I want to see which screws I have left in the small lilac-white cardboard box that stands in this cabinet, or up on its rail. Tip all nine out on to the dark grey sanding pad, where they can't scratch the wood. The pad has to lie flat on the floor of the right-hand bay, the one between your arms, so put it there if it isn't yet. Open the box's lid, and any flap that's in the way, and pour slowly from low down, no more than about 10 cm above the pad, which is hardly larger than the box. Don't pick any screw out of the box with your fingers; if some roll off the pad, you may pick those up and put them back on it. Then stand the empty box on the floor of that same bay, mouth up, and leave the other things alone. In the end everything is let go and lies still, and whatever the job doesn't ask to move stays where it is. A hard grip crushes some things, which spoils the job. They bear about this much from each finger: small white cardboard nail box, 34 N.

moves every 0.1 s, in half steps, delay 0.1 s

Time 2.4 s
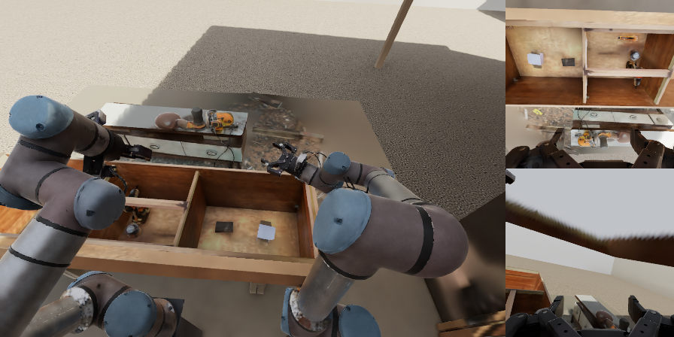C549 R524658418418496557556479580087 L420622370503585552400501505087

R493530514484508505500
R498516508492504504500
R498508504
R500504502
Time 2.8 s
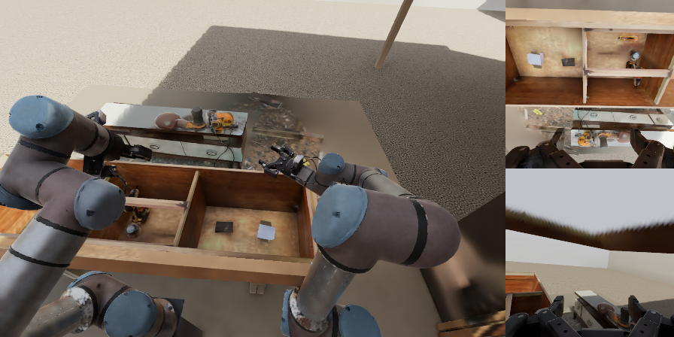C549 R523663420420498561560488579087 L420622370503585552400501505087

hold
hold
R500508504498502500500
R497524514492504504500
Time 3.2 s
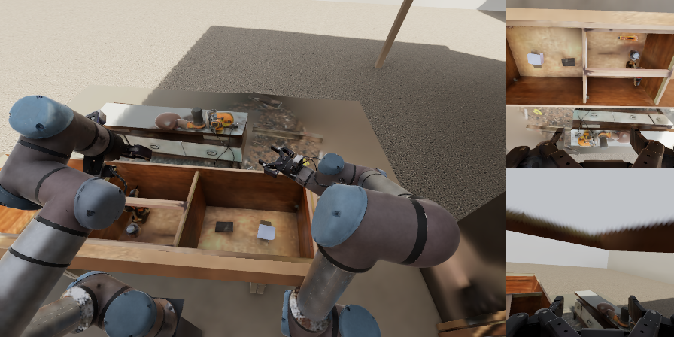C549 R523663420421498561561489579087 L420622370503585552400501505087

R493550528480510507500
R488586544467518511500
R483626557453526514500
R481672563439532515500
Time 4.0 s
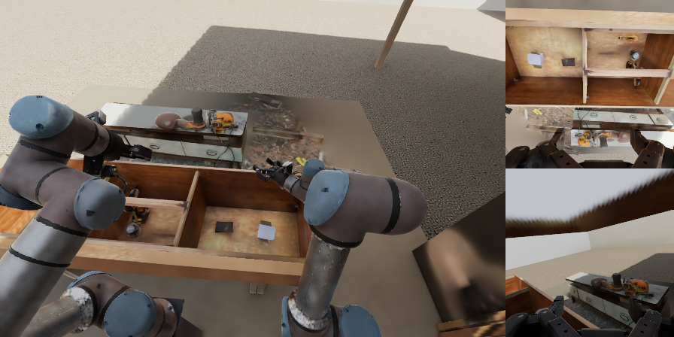C549 R519693430433515573574521564087 L420622370503585552400501505087

R487778487424544497500
R491726484440534495500
R496760458432540489500
R503786428429542483500
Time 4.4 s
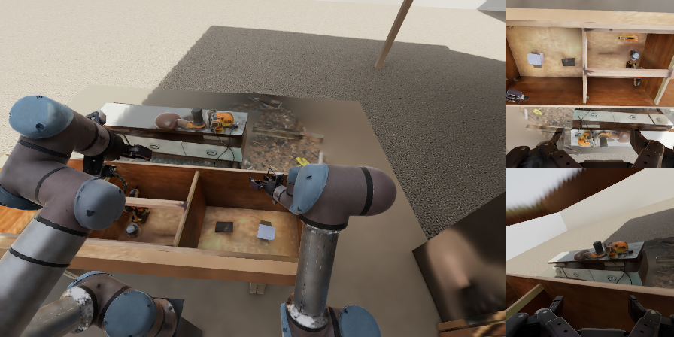C549 R517723431446537575583537542087 L420622370503585552400501505087

R505730434443534483500
R514754405437538477500
R525762377435538469500
R525708397449530474500
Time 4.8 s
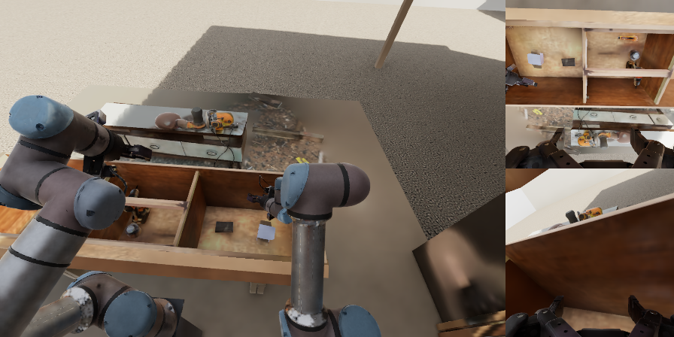C549 R518754422461560570590539517087 L420622370503585552400501505087

R536716373447532466500
R546708356450530460500
R557706340450530456500
R548656372462522464500
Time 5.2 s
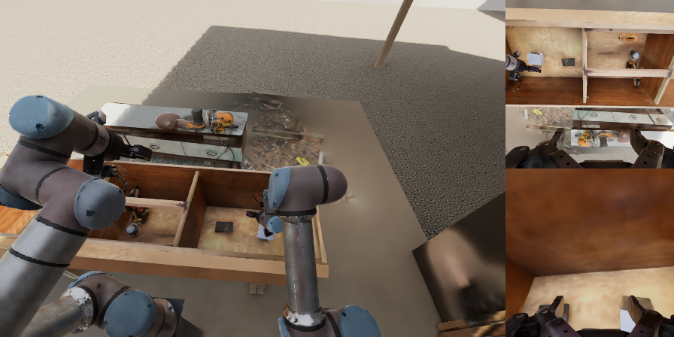C549 R522781407479579558596528496087 L420622370503585552400501505087

R552638374466520462500
R551614384470516465500
R549598396473514467500
R540574418481510473500
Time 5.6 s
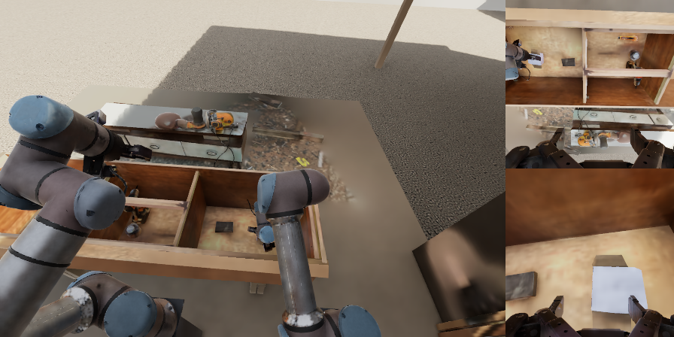C549 R528799391498589545598511484087 L420622370503585552400501505087

R528548445487508481500
R515526469492504490500
R509512484496502494500
R504506494
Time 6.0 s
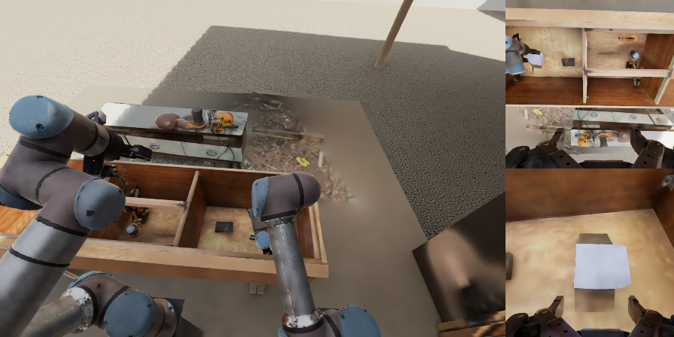C549 R532806383507592539598501480087 L420622370503585552400501505087

R502502498
hold
hold
hold
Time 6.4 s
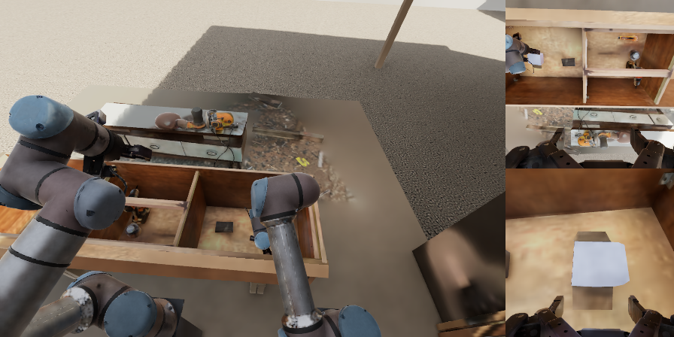C549 R532807382508592539598499480087 L420622370503585552400501505087

R498504502
R498510502502500500500
R498520504504500500500
R498530506506500500500
R498536508508500500500
R498540508510500498500
R498542510510500498500
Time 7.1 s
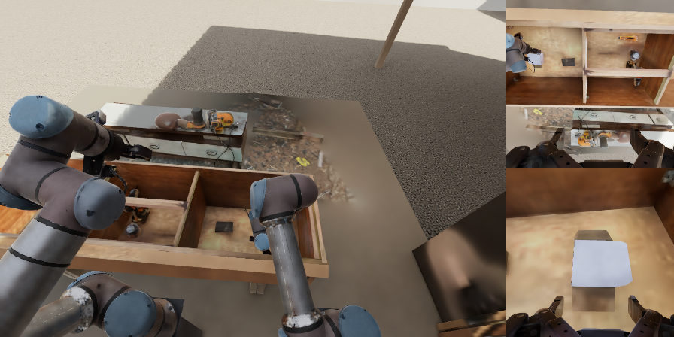C549 R532810383509591541598500480087 L420622370503585552400501505087

R498542510510500498500
R500532510508500498500
R501528512508500498500
R501526516508500498500
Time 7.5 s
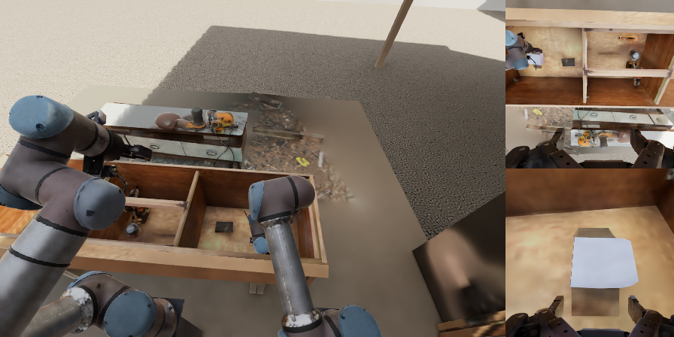C549 R532815384509589544598500480087 L420622370503585552400501505087

R501520514508500498500
R503520516508500498500
R503518516508500498500
R503518516508500500500
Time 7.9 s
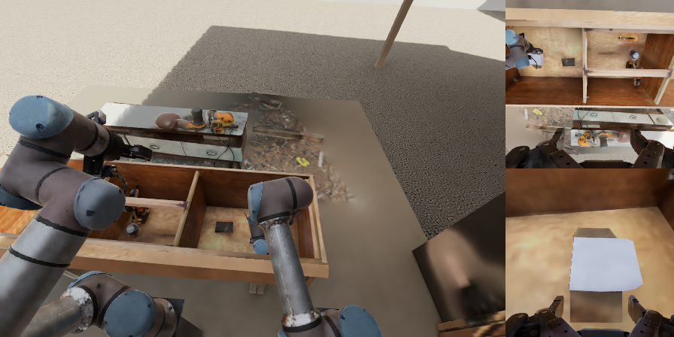C549 R532818385510588547598500480087 L420622370503585552400501505087

R501514514
R501514514
R503514514506500500500
R503512514
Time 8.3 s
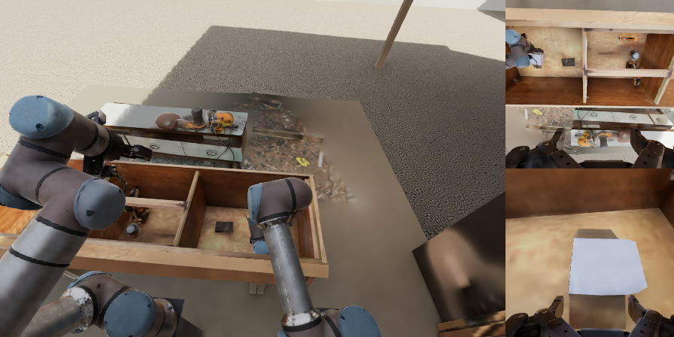C549 R532820387510586549598500480087 L420622370503585552400501505087

R503512512506500498500
R503510512
R504510510
R504510510504500498500
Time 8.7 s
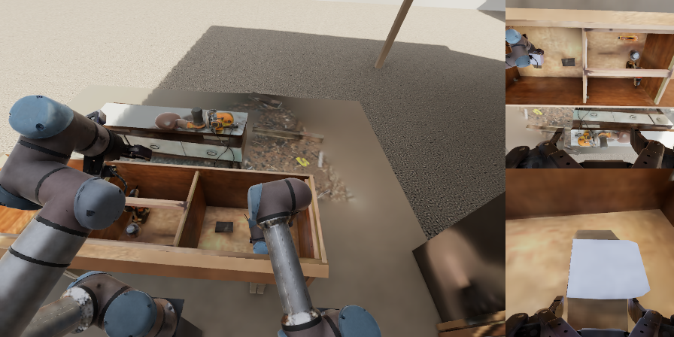C549 R533821389510585551598500480087 L420622370503585552400501505087

R502510508
R502508508
R502508508504500500500
R502506508
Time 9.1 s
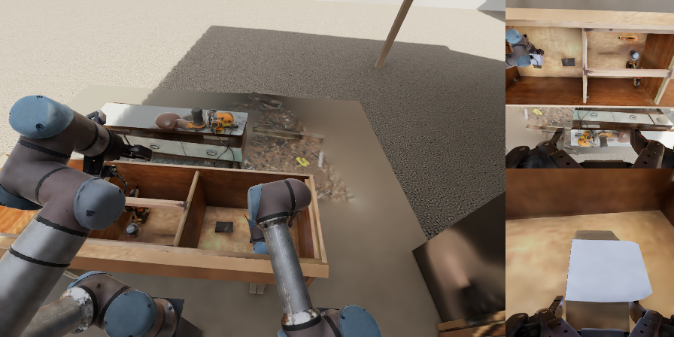C549 R533822389511585552598500480087 L420622370503585552400501505087

R502506506
R502506506
R502506506504502500500
R502506506
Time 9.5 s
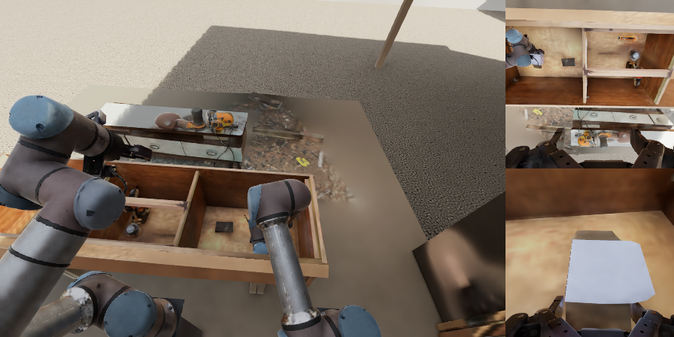C549 R533823390511584553598500481087 L420622370503585552400501505087

R502506508
R502506508
R502506506504500500500
R502506506
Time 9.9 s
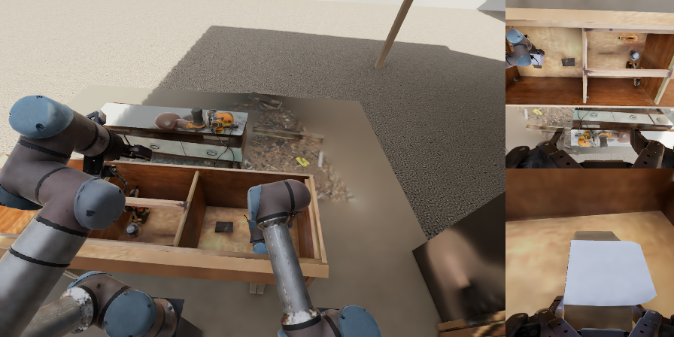C549 R533824391511584554598500480087 L420622370503585552400501505087

R502504504
R502502504
hold
hold
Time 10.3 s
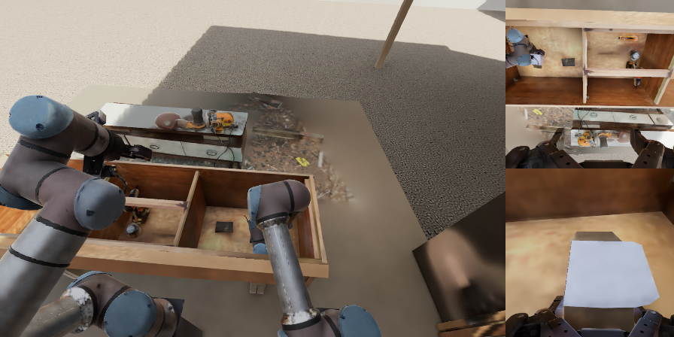C549 R533824391511583555598500480087 L420622370503585552400501505087

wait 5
R498502498500500500491
R498502498500500500491
R498502498500500500491
hold
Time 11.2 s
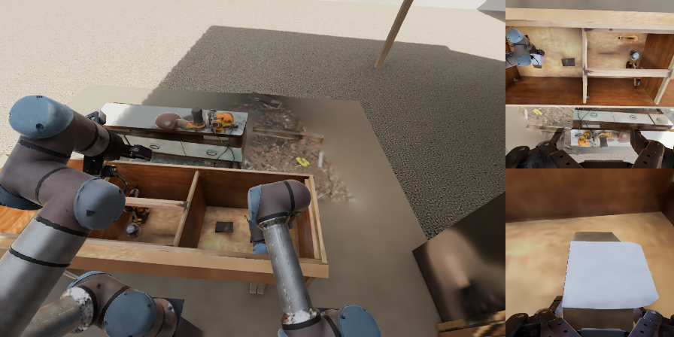C549 R534825392511583555598500480080 L420622370503585552400501505087

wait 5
R502488502
R502476504
R502476504
R500478506
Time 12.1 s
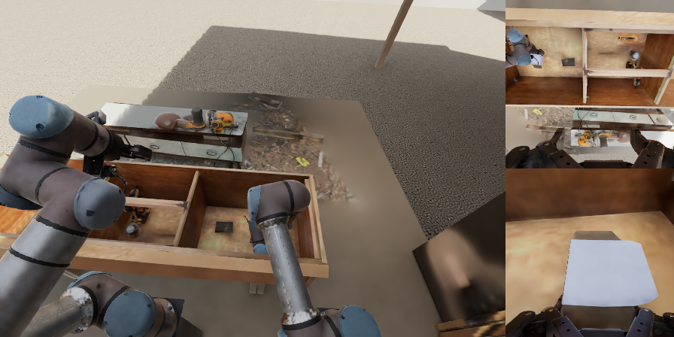C549 R533824391511583555598500480078 L420622370503585552400501505087

R500484504
R500490504
R500492502
R502494502
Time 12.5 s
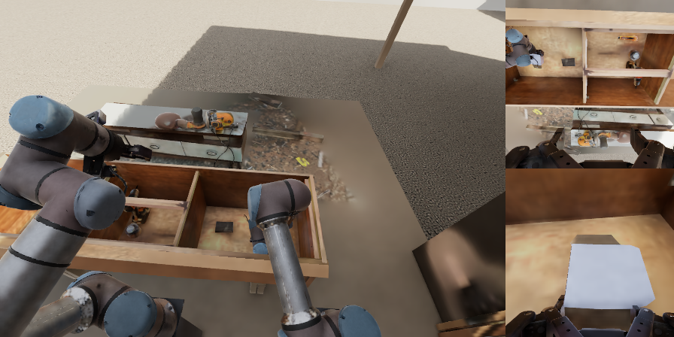C549 R533822391511583555598500480078 L420622370503585552400501505087

R502496502
hold
hold
hold
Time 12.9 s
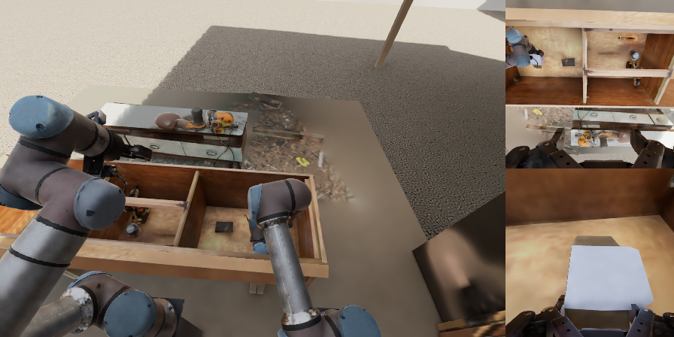C549 R533822392511583555598500480078 L420622370503585552400501505087

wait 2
R498504500
R498506498
R498508498
R498510498
R500512496
R500512496
R500512496
R498512498
R498512498
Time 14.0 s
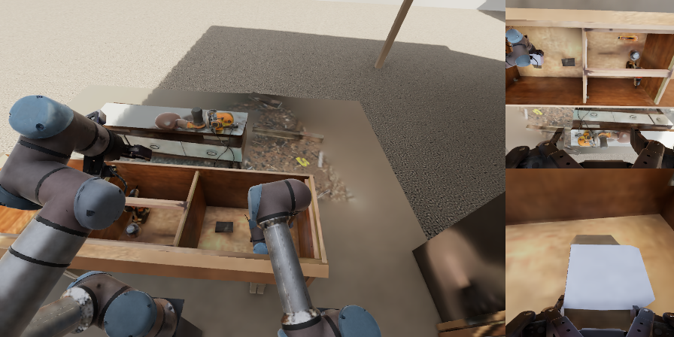C549 R534823392511583555598500480078 L420622370503585552400501505087

R498512498
R498512498
R498512496
R498510496
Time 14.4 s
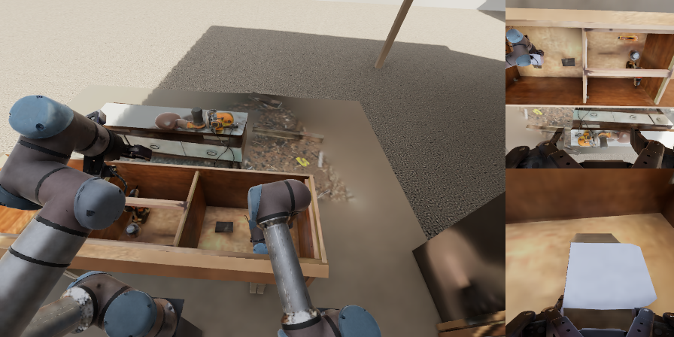C549 R534824392511583555598500480078 L420622370503585552400501505087

R500508496
R500506498
R500506498
R500504498
R500504498
R498504498
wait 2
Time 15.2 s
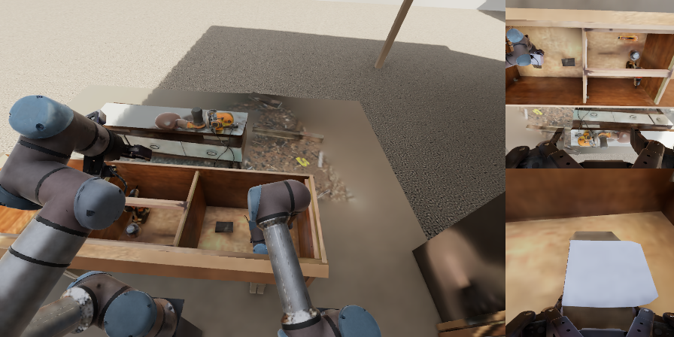C549 R534825391511583555598500480078 L420622370503585552400501505087

hold
hold
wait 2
L502504500500500500490
L504508500500500500490
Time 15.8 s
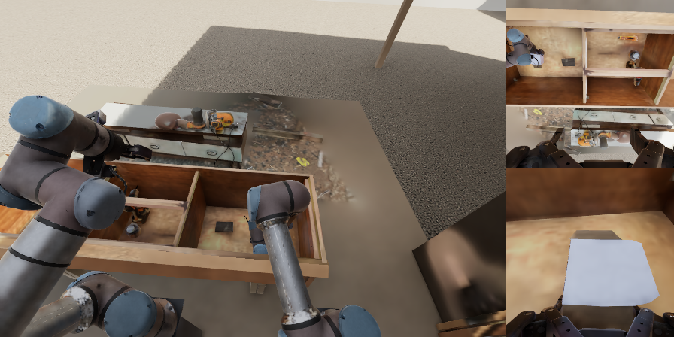C549 R533825391511583555598500480078 L420622370503585552400501505087

L506512500500500500490
L506514500
L506514500
L506514502
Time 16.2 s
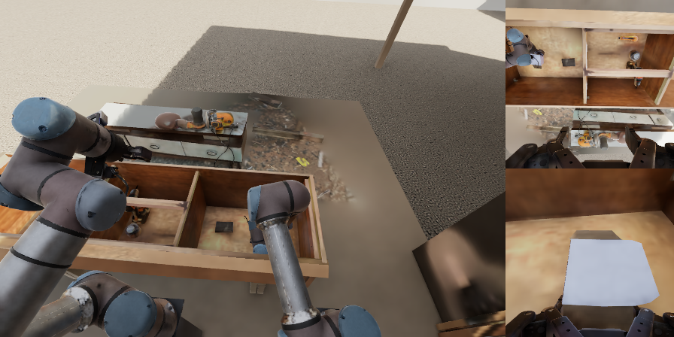C549 R533825391511583555598500480078 L420623370503585552400500505077

L506514502
L504512502
L504510500
L504510500
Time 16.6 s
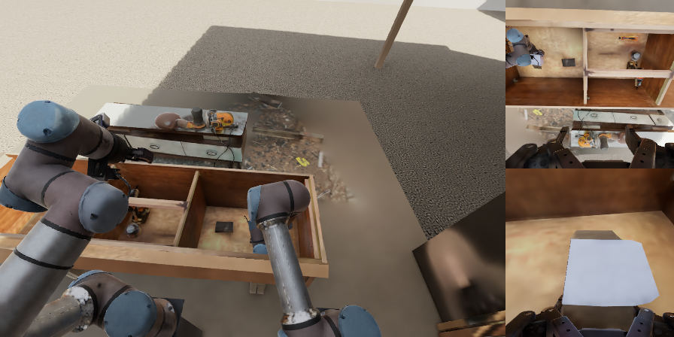C549 R533825391511583555598500480078 L421625370503585552400500505077

L504508500
L504508500
L504508500
L504508500
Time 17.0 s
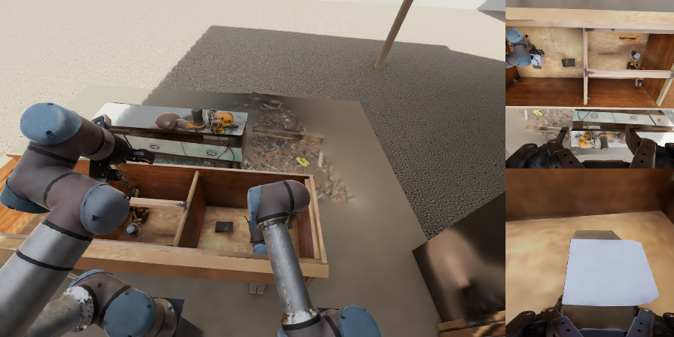C549 R533825391511583555598500480078 L421626370503585552400500505077

L504508500
L504508500
L504508500
L502508500
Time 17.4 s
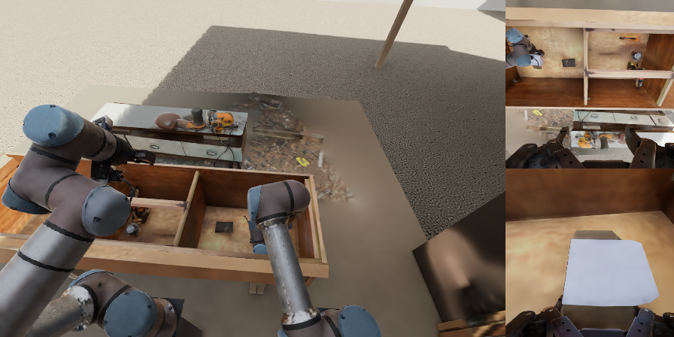C549 R533825391511583555598500480078 L422626370503585552400500505077

L502508500
L502506500
L502504500
hold
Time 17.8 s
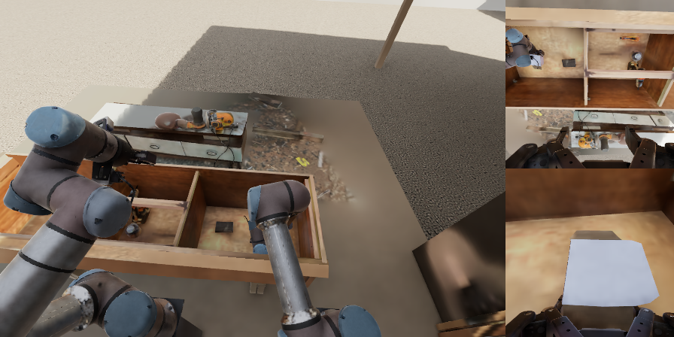C549 R533825391511583555598500480078 L422627370503585552400500505077

hold
hold
hold
R500502500
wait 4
R500500500500500500509
R500500500500500500509
R500500500500500500509
R500500500500500500509
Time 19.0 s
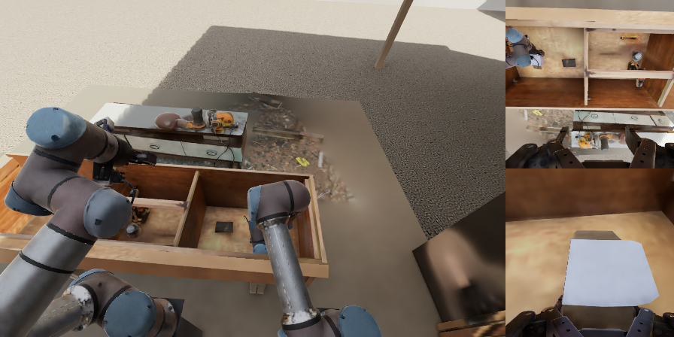C549 R533825391511583555598500480082 L422628370503585552400501505077

hold
hold
hold
R502500502500500500489
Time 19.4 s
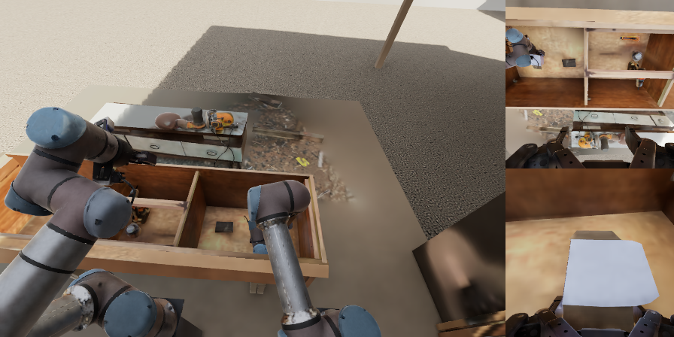C549 R533825391511583555598500480087 L422628370503585552400501505077

R502500502500500500489
R502500502500500500489
hold
hold
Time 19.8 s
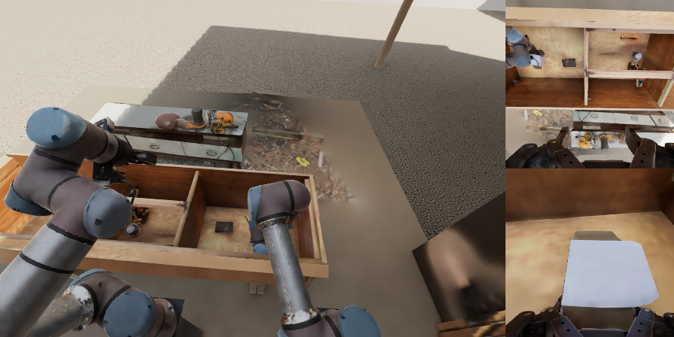C549 R533825391511583555598500480078 L422628370503585552400501505077

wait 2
R500488500
R500476500
R500476500
R498478500
R498484500
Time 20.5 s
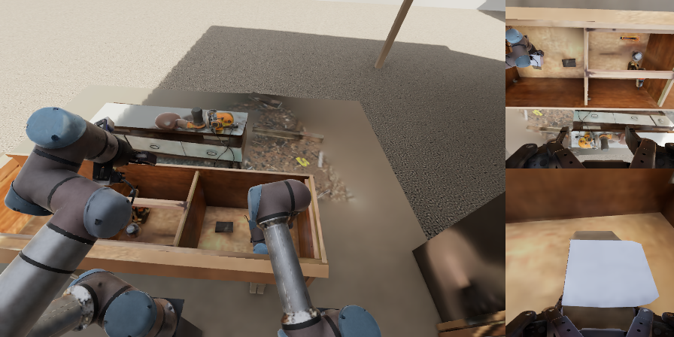C549 R534823391511583555598500480077 L422628370503585552400501505077

R498490500
R498492500
R498494500
R498496500
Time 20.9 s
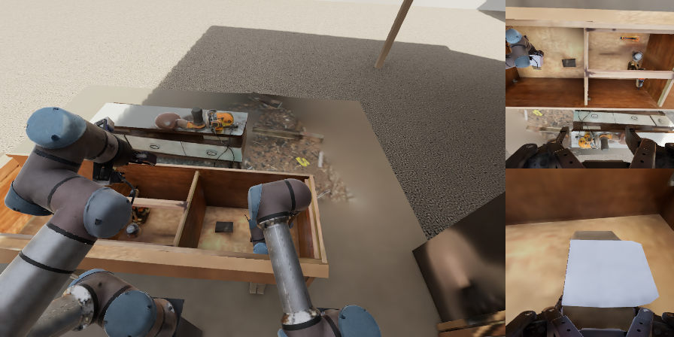C549 R534822391511583555598500480077 L422628370503585552400500505077

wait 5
R500500502
R494496504498494498500
R486488505498488498500
R475478511498478498500
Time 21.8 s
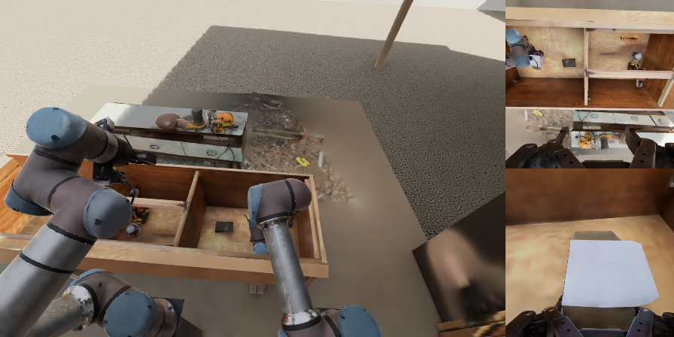C549 R533822391511583555598500481077 L422628370503585552400501505077

R463468516498470498500
R453458518498460498500
R445448520498452496500
R435436521498444496500
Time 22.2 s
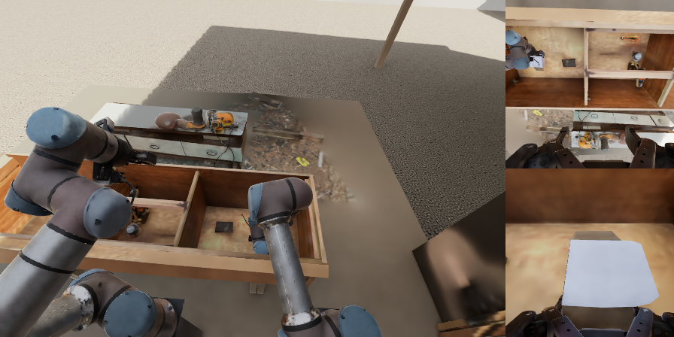C549 R529818393505583555600499492077 L422628370503585552400500505077

R427426521500436496500
R419414520502428494500
R413404518506422494500
R409392516510416494500
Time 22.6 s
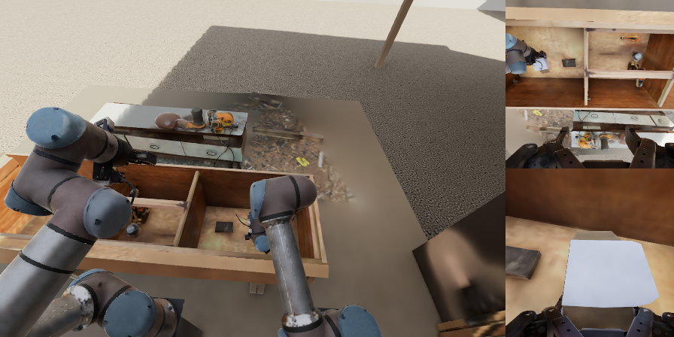C549 R520810395493584555598497518077 L422628370503585552400500505077

R405382512514412495500
R404374508520408493500
R402364504524406493500
R402358498530404493500
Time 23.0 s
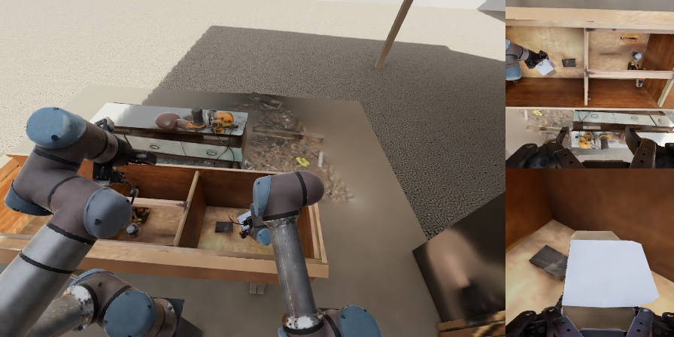C549 R509796397475581553585493552077 L422628370503585552400500505077

R402350492534404496500
R405344484540404496500
R409340478544404496500
R413338472548406496500
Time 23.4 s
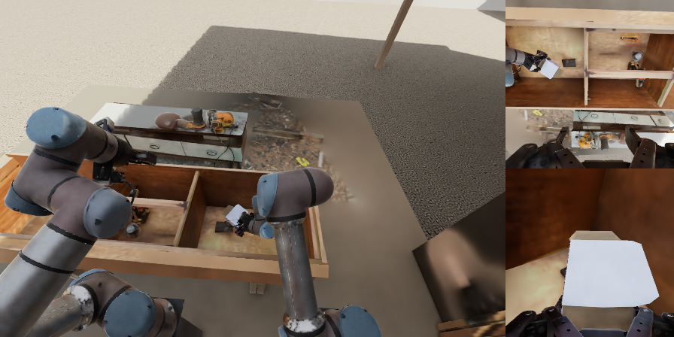C549 R497779397456575549558482579077 L422628370503585552400501505077

R417336466552410498500
R424336461554414498500
R430340457556418500500
R436344453558422503500
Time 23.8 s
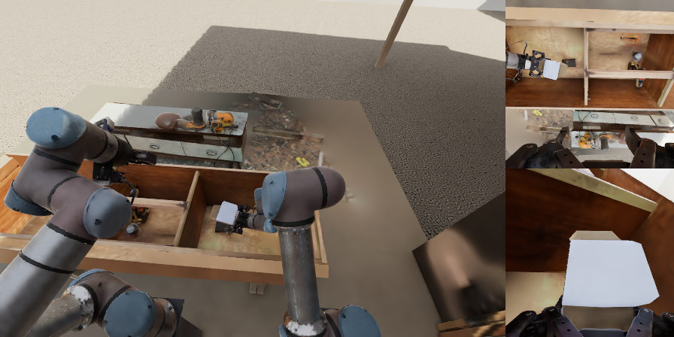C549 R485757392437565543521461590077 L422628370503585552400501505077

R442350449558428503500
R450356448556434504500
R456366448554440504500
R462376450550446504500
